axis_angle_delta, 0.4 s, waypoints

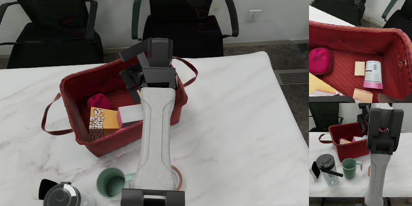R 510 17 176, 56 32 -76, 53 -85 3, 72. Camera 148 -12 765, 47 1 -88, 0 -100 -1

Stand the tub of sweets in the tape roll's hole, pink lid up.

position: 5.9 -1.0 -7.9; rotation: -0.93 -0.14 -0.35 14.6; gripper: 7.2
